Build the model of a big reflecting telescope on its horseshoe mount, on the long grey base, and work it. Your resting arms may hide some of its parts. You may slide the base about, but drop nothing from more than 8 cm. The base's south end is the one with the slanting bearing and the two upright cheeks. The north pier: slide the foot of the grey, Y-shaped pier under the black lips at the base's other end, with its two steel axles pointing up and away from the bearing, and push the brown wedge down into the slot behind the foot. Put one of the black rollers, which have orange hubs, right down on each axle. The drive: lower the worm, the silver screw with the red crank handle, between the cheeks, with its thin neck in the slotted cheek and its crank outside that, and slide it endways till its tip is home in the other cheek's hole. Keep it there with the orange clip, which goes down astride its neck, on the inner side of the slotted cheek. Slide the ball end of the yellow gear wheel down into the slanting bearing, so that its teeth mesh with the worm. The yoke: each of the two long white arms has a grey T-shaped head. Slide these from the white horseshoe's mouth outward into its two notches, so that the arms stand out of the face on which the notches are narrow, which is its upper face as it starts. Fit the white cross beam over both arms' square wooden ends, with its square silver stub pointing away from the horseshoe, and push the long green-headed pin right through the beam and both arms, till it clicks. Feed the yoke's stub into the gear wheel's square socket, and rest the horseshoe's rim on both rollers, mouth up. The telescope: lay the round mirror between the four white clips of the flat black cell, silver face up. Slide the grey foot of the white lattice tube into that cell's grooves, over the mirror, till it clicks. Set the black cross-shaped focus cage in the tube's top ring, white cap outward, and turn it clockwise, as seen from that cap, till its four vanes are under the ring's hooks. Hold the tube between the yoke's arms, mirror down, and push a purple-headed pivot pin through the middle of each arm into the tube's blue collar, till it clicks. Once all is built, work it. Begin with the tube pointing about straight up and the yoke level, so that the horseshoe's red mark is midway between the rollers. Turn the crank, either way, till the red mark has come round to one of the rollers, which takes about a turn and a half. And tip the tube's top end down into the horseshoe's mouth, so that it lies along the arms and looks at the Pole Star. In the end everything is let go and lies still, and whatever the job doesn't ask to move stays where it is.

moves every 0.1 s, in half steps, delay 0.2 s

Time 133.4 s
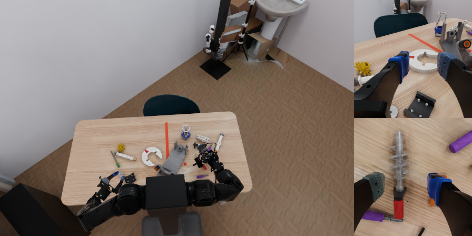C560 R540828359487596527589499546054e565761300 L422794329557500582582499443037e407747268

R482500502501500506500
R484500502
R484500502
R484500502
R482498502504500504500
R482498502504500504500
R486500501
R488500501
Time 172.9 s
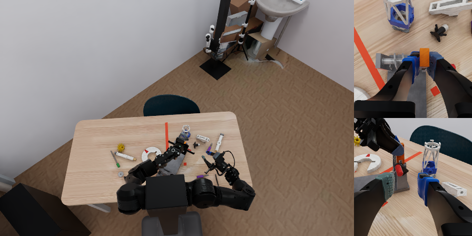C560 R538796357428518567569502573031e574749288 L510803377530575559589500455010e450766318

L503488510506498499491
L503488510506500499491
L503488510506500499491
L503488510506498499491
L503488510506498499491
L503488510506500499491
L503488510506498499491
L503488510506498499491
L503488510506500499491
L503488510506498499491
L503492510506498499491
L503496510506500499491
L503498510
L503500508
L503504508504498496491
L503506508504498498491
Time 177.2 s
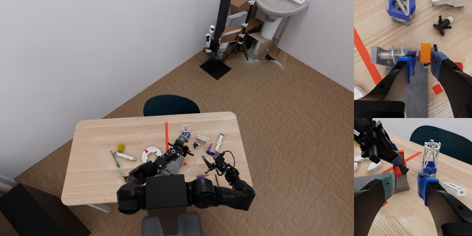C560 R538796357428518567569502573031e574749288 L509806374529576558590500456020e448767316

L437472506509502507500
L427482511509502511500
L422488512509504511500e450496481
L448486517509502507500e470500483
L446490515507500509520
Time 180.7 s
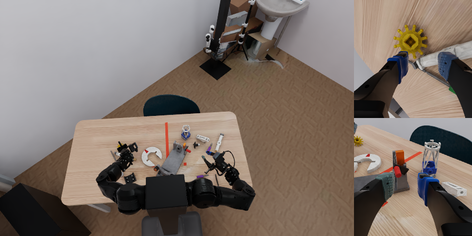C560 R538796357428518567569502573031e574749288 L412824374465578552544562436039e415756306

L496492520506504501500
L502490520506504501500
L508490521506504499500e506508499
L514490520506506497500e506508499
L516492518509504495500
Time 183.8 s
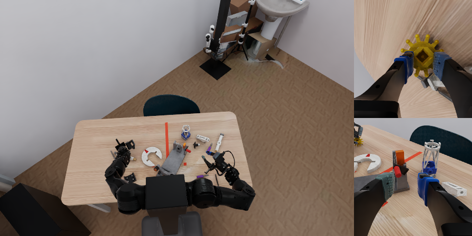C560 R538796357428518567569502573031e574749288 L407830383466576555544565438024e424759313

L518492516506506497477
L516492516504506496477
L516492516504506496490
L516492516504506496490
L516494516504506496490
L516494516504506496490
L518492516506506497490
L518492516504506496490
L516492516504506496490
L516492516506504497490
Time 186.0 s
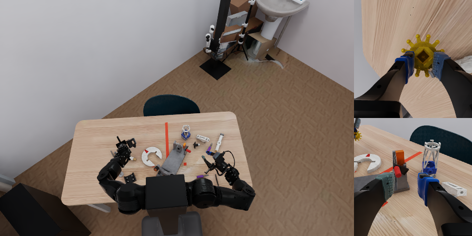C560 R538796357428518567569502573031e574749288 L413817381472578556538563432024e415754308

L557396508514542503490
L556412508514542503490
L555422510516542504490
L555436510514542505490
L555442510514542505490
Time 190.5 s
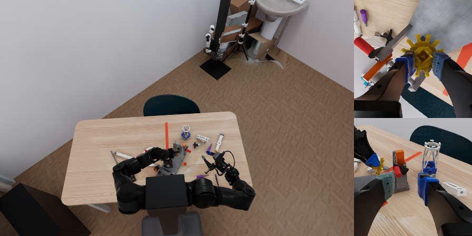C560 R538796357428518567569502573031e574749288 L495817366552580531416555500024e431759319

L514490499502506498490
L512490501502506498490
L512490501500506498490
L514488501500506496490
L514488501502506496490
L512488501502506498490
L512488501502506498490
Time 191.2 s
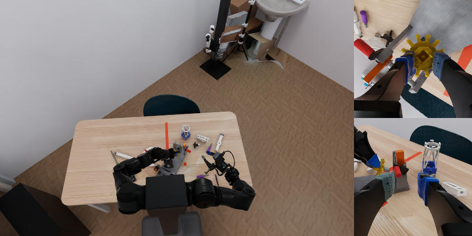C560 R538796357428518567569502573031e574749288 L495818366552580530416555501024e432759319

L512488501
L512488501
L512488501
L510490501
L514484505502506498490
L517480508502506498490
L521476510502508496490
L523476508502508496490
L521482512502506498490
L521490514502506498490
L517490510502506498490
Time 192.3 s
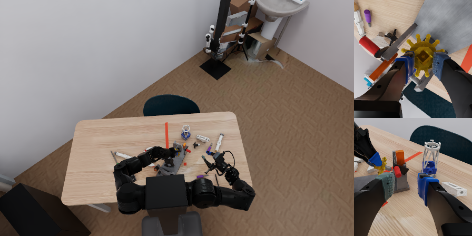C560 R538796357428518567569502573031e574749288 L497816367553579530417555503024e432759320

L516488506502506498490
L514486501500506498490
L514486501500506498490
L512488501502506498490
L512488503502506496490
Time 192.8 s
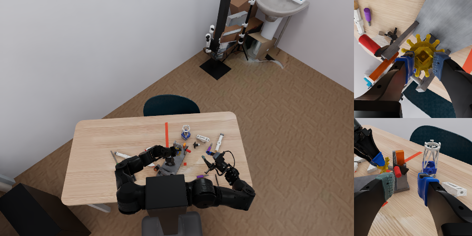C560 R538796357428518567569502573031e574749288 L498816369553579530416555503024e434759321

L512488501
L510488501
L510488501
L512488501
L512488501
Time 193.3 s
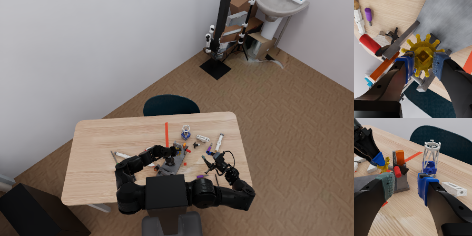C560 R538796357428518567569502573031e574749288 L498816369553579530417555503024e434759321

L510488501
L510488501
L512490501
L512490501
L512492503
L514494505500504498490
L515494508
L519494510
L519494512500506498490
L517496512
L515494508
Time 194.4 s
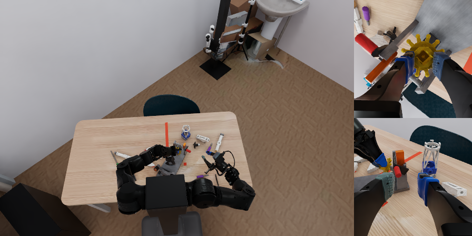C560 R538796357428518567569502573031e574749288 L498818371553579530417555502024e436759322

L512490503
L512488501502506498490
L512488501502506498490
L510490501502506498490
L510490501502506498490
L510490501500506498490
L512488501
L510488501
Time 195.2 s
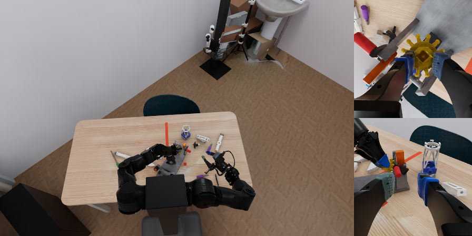C560 R538796357428518567569502573031e574749288 L499818371553579530417555502024e437759323

L510488501
L512488501
L510488501
L512488501
L514492505
L515494508502506498490
L515494508502506500490
L515494508502506500490
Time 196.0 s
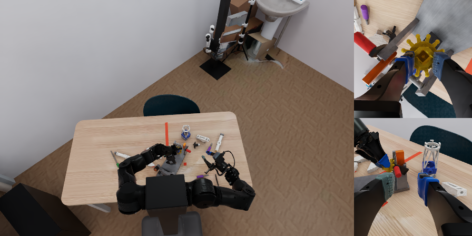C560 R538796357428518567569502573031e574749288 L499819372554579530417555502024e438759323

L515494508502508500490
L515496510502508500490
L515494508502508500490
L515494508502508502490
L514492505502506502490
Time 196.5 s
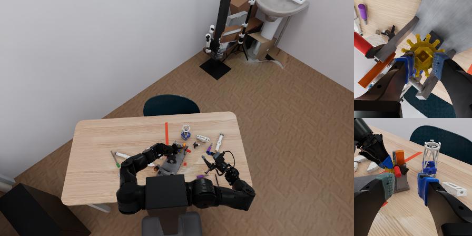C560 R538796357428518567569502573031e574749288 L500820374553579530416555504024e440759324

L514492503502506500490
L514490503504506498490
L514492503
L512490503
L512490503
L512490503
L512490503
L512490503
L512490503
L512490503
L512490503
L512490505
R491506525496510498500 L512490503
R483514552491518493500 L512490503
R471510569489520493540 L512490503
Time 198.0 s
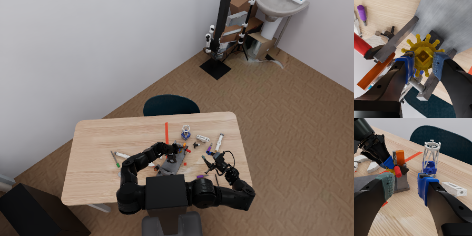C560 R539797359431521569571501571031e574750288 L500820374553580528416554504024e441759324

R468504575489520493540 L512490505
R474498560492516495530 L512490505
R472500559491516493510 L512490503
R471510565483518488500 L512490503
R471500551488512495500 L512490503
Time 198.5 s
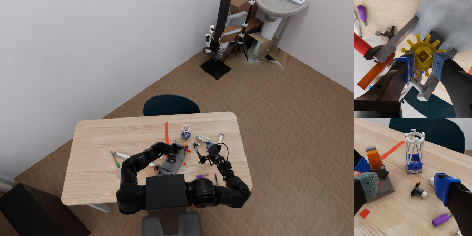C560 R535801373447537576582501557073e570756292 L500820374553580528416554504024e441759324

R466494553490514497500 L512490505
R464506561483518490500 L512490505
R463500550488512495500 L512490503
R456492554490512499500 L512490503
R458504558483518494500 L512490503
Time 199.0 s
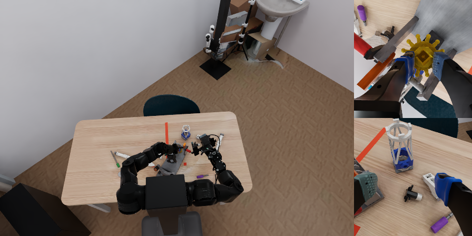C560 R528803385460551576589502546073e563763300 L500820374553580528416554504024e441759324

R457498550488514497500 L512490505
R451490549486512499500 L512490505
R453496549478516496500 L514488505
R453490545482512496500 L512490503
R456486536488506497500 L512490503
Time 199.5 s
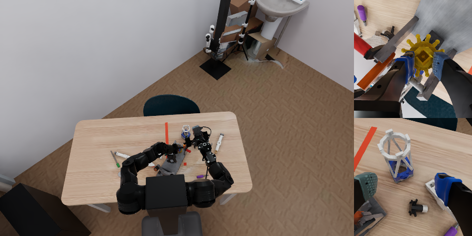C560 R522806396476567570595501531073e554766311 L500820374553580528416554504024e441759324

R474492519494504497500 L512490503504504498518
R485494511 L512490503504504498518
R494500501 L512490503502504498515
L514488501
L516488502502506498500
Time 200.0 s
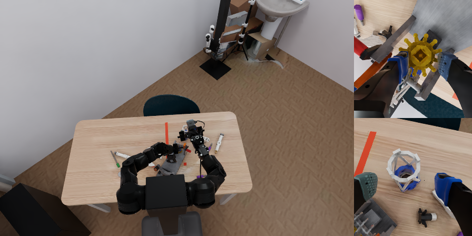C560 R517805400480571567596501528073e548766318 L500821374552580529415553504040e441759324

L516488500502506498500
L516488500500506496500
L514488499
L514488499
L514490499
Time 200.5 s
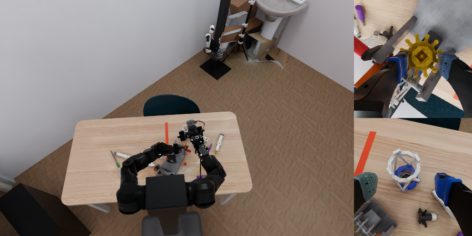C560 R516805400480571567596501528073e548766318 L500820374552580529415553505040e441759324

L512490499
L503476488
L494462475
L472448479499494490500
L453442487498484482500
L462462494499488486500
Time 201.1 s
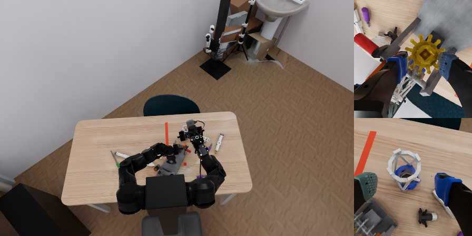C560 R516805400480571567596501528073e548766318 L499815371554579530417555504040e436758322

L461466490497486486500e456504463
L457454488494480479500
L463462490496484481500
L457468488496482483500
L453458485494478477500
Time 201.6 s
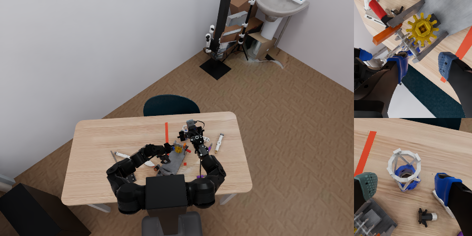C560 R516805400480571567596501528073e548766318 L487806370559572538426566489040e423758313

L443456484492474475500
L439462484492472477500
L444468480490472477520
L448470481490472477520
L448474481490470479511
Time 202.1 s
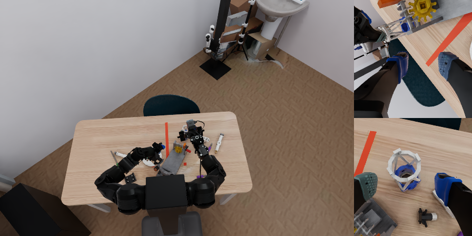C560 R516805400480571567596501528073e548766318 L474797367561563548446578467048e413756302

L452476481490470479500
L454480479490470481500
L456482481490470483500
L460484480490470483500
L460484482490470483500
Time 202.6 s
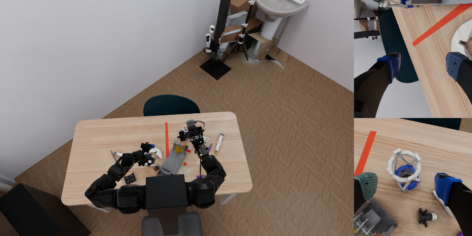C560 R516805400480571567596501528073e548766318 L461793363555559560473580446059e407752290

L464488482487470485500
L463490484487470487500
L470490483487470487500
L469490485487470487500
L473492485487472489500
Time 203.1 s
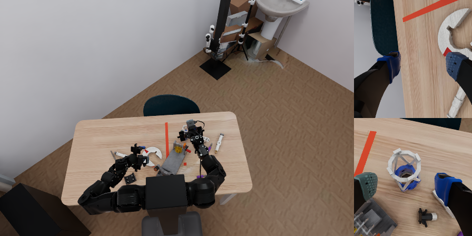C560 R516805400480571567596501528073e548766318 L449792359542562567501573432059e404747282

L473492487487470491500
L479492488487470489500
L481494488487470489500
L483496490487470491500
L483496490487470491500
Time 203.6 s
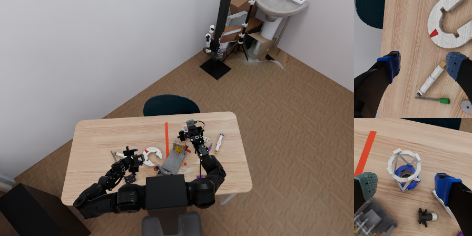C560 R516805400480571567596501528073e548766318 L441793355527570566528560425059e402742279

L487494493487470491500
L486496495485470492500
L490498497487470491500
L492496501487470491500
L494498501487470491500
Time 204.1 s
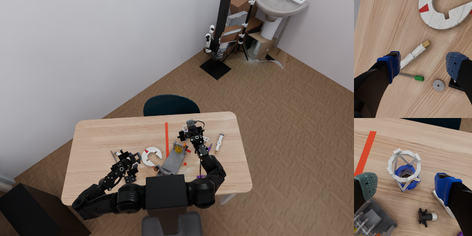C560 R516805400480571567596501528073e548766318 L435797349511582557552544427059e402742278

L495498506489470491500
L495500506489470491500
L493504505489470491500
L493508507487468491500
L491510507487468493500
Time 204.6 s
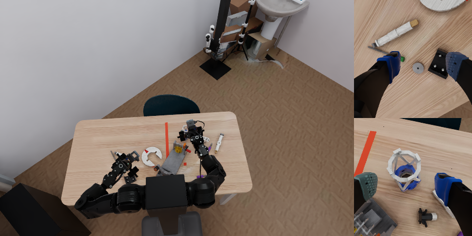C560 R516805400480571567596501528073e548766318 L431800345501591541572528437059e404746279

L493512509489468491500
L491516507489468491500
L487522507487468493500
L485526507487468493500
L481530510489466493500
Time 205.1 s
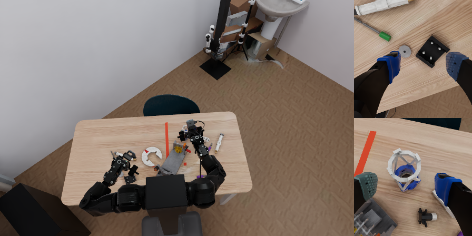C560 R516805400480571567596501528073e548766318 L427806341495598522589514456059e406751282

L477534510489464493500
L471540509491464493500
L467544509493464491500
L478526514499476494500
L480520516502482496500
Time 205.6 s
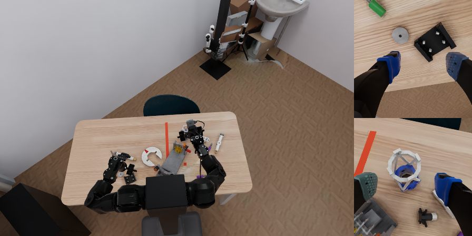C560 R516805400480571567596501528073e548766318 L419817337496600503598504482059e409756285

L480520520506482497500
L474524517504482498500e503502512
L480518518504486498500e501500514
L486508521506492499500
L488506523508492499500
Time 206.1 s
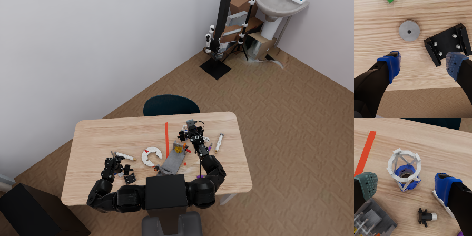C560 R516805400480571567596501528073e548766318 L414824336499600497600501497059e410757286

L490506521508494499500
L492506521508494501500
L494506521508494499500
L494506521508494499500
L492506521508494499500
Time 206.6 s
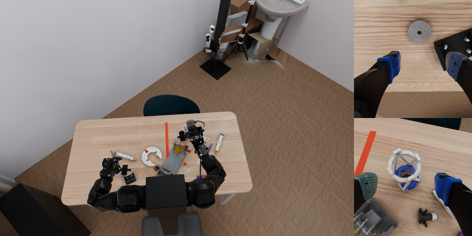C560 R516805400480571567596501528073e548766318 L410826336499600496600501503059e411757287

L496502524510496501500
L500498522510498501500
L504496522510500501500
L502496522508500501500
L502496520508500501500
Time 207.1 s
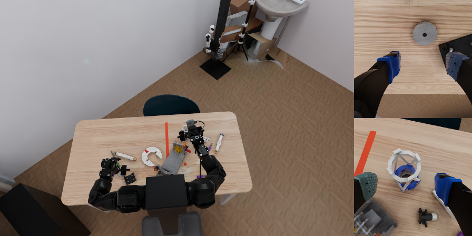C560 R516805400480571567596501528073e548766318 L409828336500600496600500505059e411758288

L502494522508500501500
L502494520510500501500
L502494522510500501500
L502496518508500501500
L502496520508500501500
L500496520508500501500
L500496520508500501500
L502496520508500501500
L502496520508500501500
L502494520510500501500
L505508529512500501500
L506518535514500501500
L508522535514500499500
L508514535512502499500
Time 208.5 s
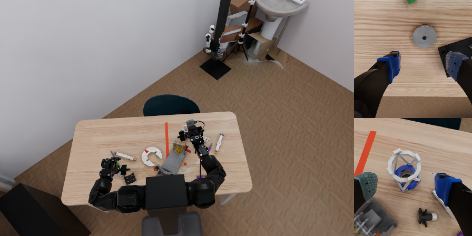C560 R516805400480571567596501528073e548766318 L409830337500600498600500506059e412759289

L505512529510502501500
L505510527510500501500
L506510523508500501500
L504510522508502501500
L504512524510502501500
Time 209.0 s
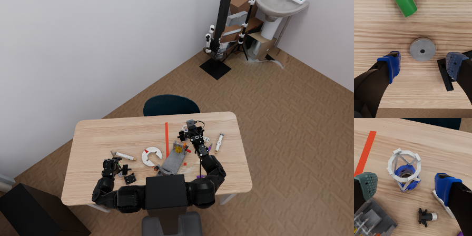C560 R516805400480571567596501528073e548766318 L410834339500600500600500506059e414761291

L504508522508500501500
L504502521508500501500
L504496522508502501500
L504496522508502501460
L504496522508502501460
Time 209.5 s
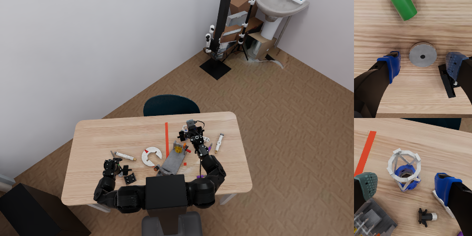C560 R516805400480571567596501528073e548766318 L410836339500600500600500506059e415762292

L504496522508500501460
L504496521508500501467
L504496521508500501467
L504496521508502501467
L504496521508502501490
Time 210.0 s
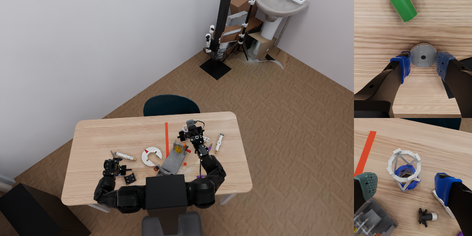C560 R516805400480571567596501528073e548766318 L410836339500600500600500506034e415762292

L504496521508500501490
L504496521508500501490
L504496521508502501490
L504496521508502501490
L504496521508500501490
L504496521508500501490
L504496521508500501490
L504496521508502501490
L504496521508502501490
L502496518508500501490
L502496516508500501490
L503496514506500501490
L501496514
L501496514
L501498512
L503498512
L503496514
L503498512
L501498512
L501498512
L503496514
L503476514506500501490
L503458514
L501458512506508503490
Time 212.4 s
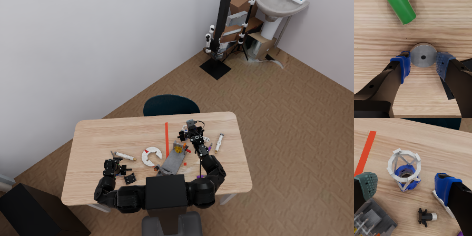C560 R516805400480571567596501528073e548766318 L411836340500600501600500505034e415761292

L499468506504516502490
L508480503502528502490
L512484503502534502490
L516488502502538502490
L514486503502538502490
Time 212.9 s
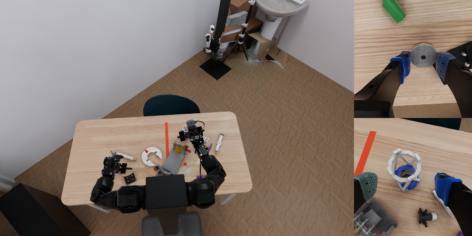C560 R516805400480571567596501528073e548766318 L413829340501600501599499489034e412759290

L514488501502538502490
L514490501502538502490
L516490504504538502490
L518492504504538500490
L519494506504538500490
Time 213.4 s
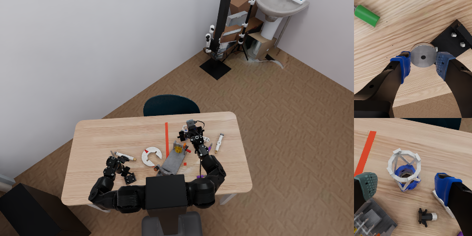C560 R516805400480571567596501528073e548766318 L417828337500600498590499457034e411757290

L517494506504538500490
L519494506506538501490
L518496504506538501490
L518500500506540501490
L518500500506538503490
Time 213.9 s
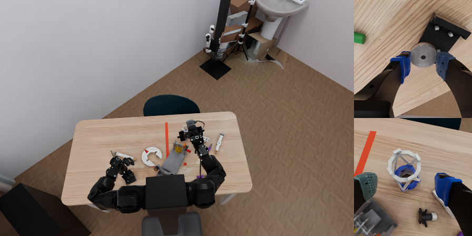C560 R516805400480571567596501528073e548766318 L421827336499600497571498430033e410756290

L512498501504522500490
L512500501504518498490e491484509
L510500501504520500490e489482511
L508498503504522502490
L507498511504516500490
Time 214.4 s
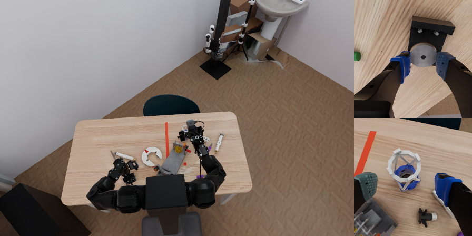C560 R516805400480571567596501528073e548766318 L424829332498600496553498415033e409755290

L507506507502512500490
L507506509504508498490
L509502511504504496490e497492514
L507500511e497490514
L503496514
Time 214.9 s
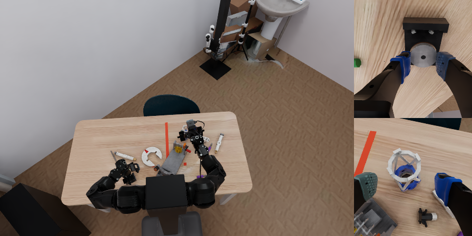C560 R516805400480571567596501528074e548766318 L425830332497600497545499410033e408754291

L500494518
L503494512
L503496512
L503496512
L503496512
L505496513
L505496513
L505496513
L505496513
L505496513
L503496510
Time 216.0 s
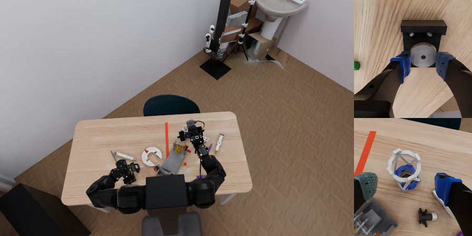C560 R516805400480571567596501528074e548766318 L425830332497600497544499410033e408753292

L501498506
hold
hold
L502508502
L502514502502500496490
L500512500
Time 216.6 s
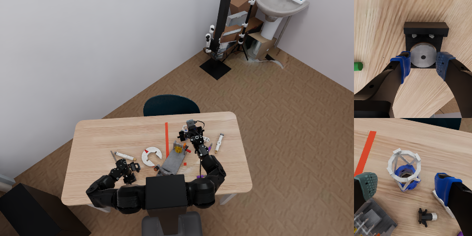C560 R516805400480571567596501528074e548766318 L425830333498600499545500411033e408753293

L502514496500498498490
L504516496
L502516496e499494512
L503514494e497492514
L498508502
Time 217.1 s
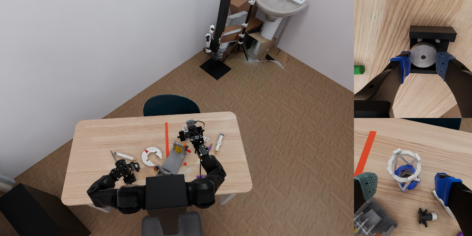C560 R516805400480571567596501528074e548766318 L425834333499600500546500411033e409754293

L498508504
L500506502
L504504500
hold
hold
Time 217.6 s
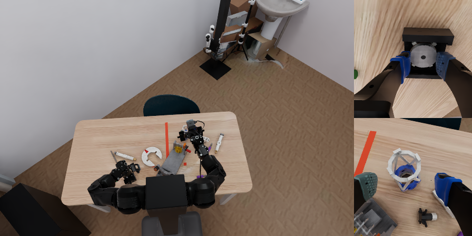C560 R516805400480571567596501528074e547766318 L425835333499600499546500411034e409753295

hold
R493512509
R488522515500498502500
R487518513
R489512513
R490510515
R492512515
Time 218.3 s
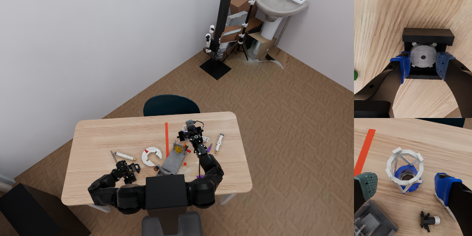C560 R515809402479572567596502528074e544766320 L425835333499600500546500411034e409754295

R493506511
R493504511
R495506512
R495508512
R495508512
